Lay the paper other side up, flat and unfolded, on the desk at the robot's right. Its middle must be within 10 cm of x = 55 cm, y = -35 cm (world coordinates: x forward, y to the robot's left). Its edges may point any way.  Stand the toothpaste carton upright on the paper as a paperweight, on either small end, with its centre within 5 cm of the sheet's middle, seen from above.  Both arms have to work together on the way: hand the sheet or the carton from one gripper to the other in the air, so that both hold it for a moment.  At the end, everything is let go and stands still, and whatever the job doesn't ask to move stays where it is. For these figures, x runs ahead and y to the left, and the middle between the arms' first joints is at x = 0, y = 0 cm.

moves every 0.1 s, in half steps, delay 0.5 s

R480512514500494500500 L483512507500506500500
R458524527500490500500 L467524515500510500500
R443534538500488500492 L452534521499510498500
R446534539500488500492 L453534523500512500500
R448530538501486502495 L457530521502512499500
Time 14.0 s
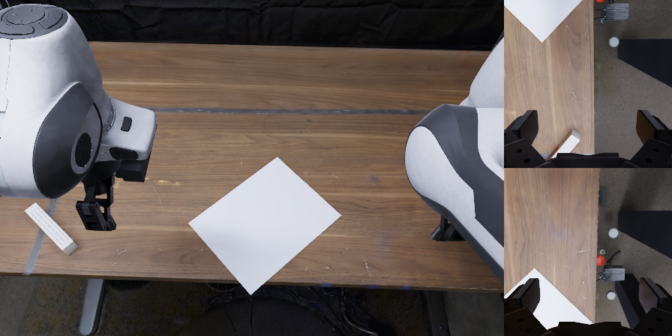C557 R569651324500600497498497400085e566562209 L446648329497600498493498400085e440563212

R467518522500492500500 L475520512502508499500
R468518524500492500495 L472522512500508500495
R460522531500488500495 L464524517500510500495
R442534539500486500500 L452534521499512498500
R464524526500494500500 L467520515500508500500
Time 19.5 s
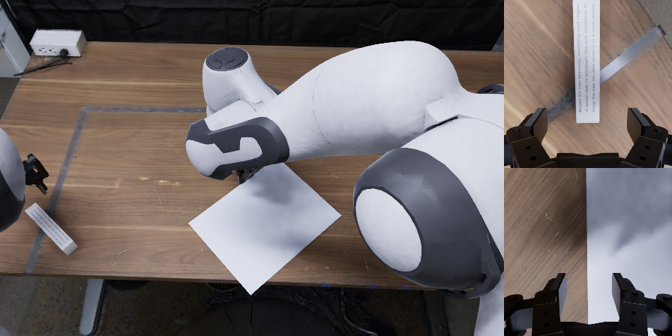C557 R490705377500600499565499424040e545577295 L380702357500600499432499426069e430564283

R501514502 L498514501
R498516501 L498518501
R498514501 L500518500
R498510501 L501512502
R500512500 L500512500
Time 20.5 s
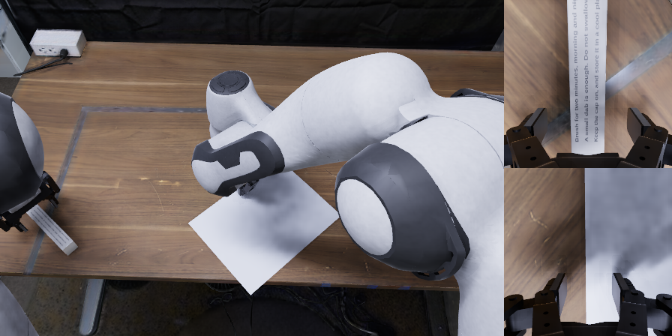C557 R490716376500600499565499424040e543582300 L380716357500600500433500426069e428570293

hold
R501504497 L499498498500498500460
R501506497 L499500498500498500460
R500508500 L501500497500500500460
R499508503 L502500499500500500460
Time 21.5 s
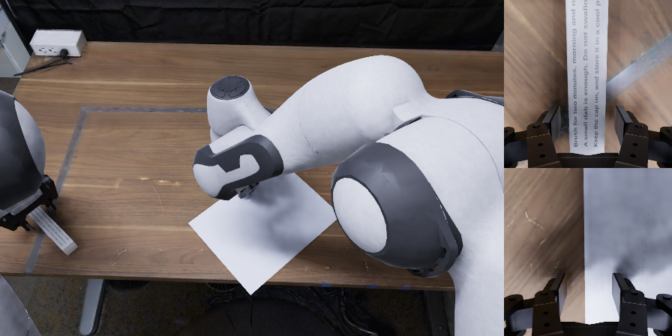C557 R490718376500600499565499424040e543583301 L380717357500600500433500426043e428571294

R500500500500500500460 L500500500500500500478
R500502500500500500460
R498502501500500500464
R498504501500500500473
R501508497500500500483
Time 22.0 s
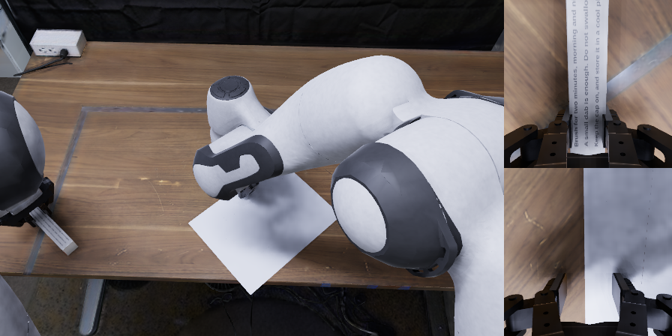C557 R490718376500600499565499424040e543583301 L380717357500600500433500426022e428571294

R502508496499500498491
R502506496497500499491
R502506496497500499491
R502506496
R501506497
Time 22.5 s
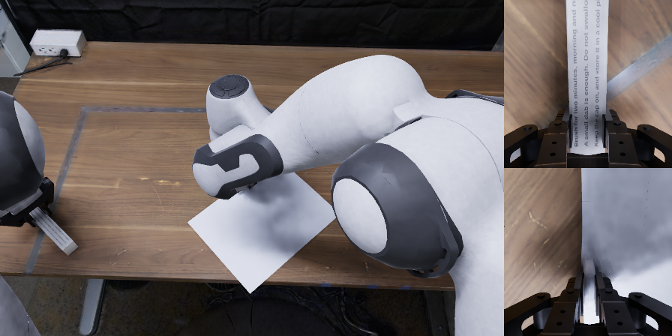C557 R490717377500600500565500424009e543583300 L380717357500600500433500426022e428571294

R501506497
R501506497
R501506497
R501506497
R501506497
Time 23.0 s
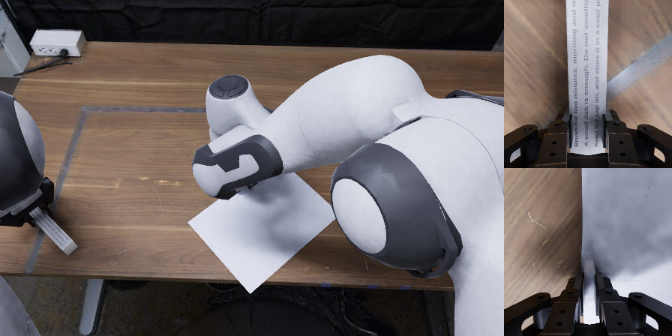C557 R490718377501600499565499424009e543582300 L380717357500600500433500426022e428570293

R501506497
R501506497
R501506497
R501506497
R501506497
R506478494501500502491 L500478500
R508450490 L500454500
R513408483505498509491 L513432499499498498490
R515390475510496513491 L528430500498496497490
R520408472510496513491 L540454502497496495490
R518432475509496511491 L542474505496496493490
R510440482507496512491 L540484504496494493490
R507458489505498509491 L526486505
R512456481505496509491 L535488505498496497490
R512450481508496509491 L547494505496494493490
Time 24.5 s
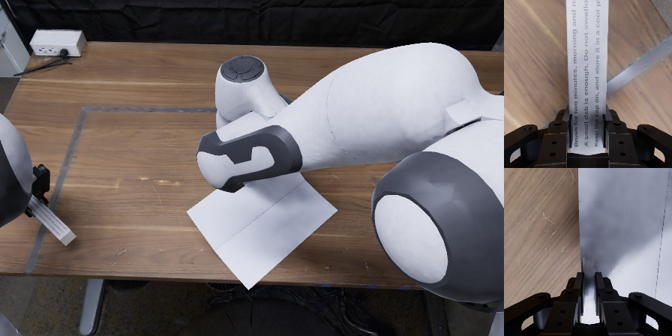C557 R493699374495600505566507425009e548572290 L384704358502600500435501424022e430565285

R519432477510496513491 L563494509497492490490
R512452481507498508491 L540492509499494494490
R510460482505498509491 L535492505499496494490
R517456485509496511491 L547492505498494492490
R525432479513494513491 L567492512497492490490
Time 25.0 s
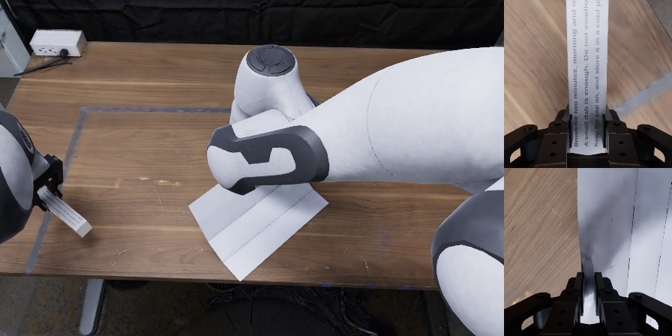C557 R496685370486598512567518428009e554563276 L394701359507600497438502422022e432563282

R532438483512494512491 L570492512497492490490
R537456497510496513491 L568492509497492490490
R539472507507496512491 L556490509497492490490
R543480519509496511491 L559490509495492491490
R546486526510496513491 L560492511497492490490
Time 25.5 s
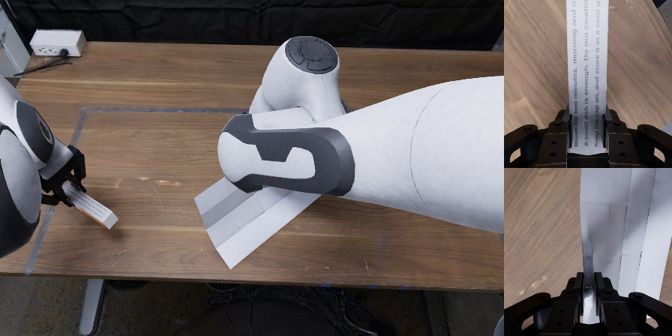C557 R500671366477595520567530432009e557557262 L407699361514599495443504418022e435562281

R553492534510496513491 L561492513498492492490
R551498535509494511491 L559492509498492492490
R544500539509496511491 L555490507497492490490
R550500545509496511491 L559490509497492490490
R533500529506496506491 L537494508497496495490
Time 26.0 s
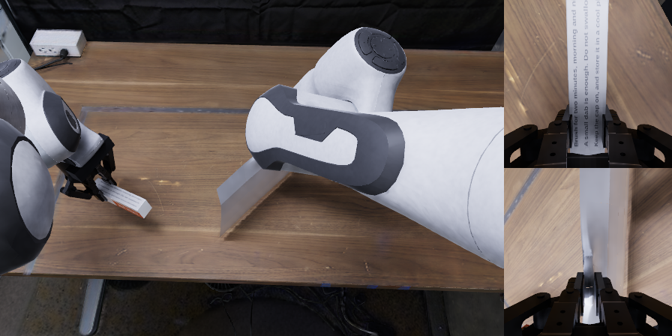C557 R511661367467590528565543437009e560555250 L424698363522597493449505414022e437561280

R531498528507496508491 L537494508497496495490
R538496533508496509491 L546494510498492492490
R558500547509496511491 L562492510497492490490
R537502532505496509491 L542496508499496494490
R527498530507498508491 L537496508499496494490
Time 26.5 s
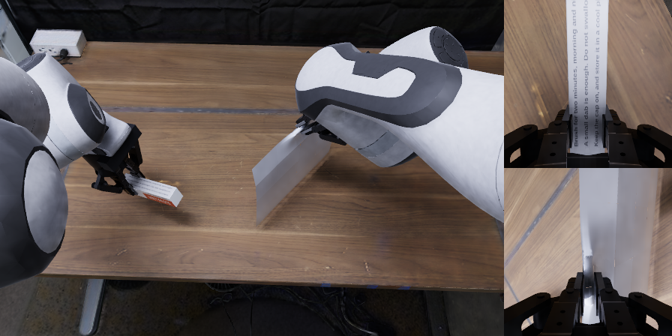C557 R525661377459584534562553443009e562555254 L439696365530595492456506411022e440561280

R535496533510496508491 L543494510498492492490
R560498546511496510491 L564494511495492491490
R539500530505496509491 L543496510497496495490
R529498529507496508491 L536496509499496494490
R531494533508496509491 L540494509498494492490
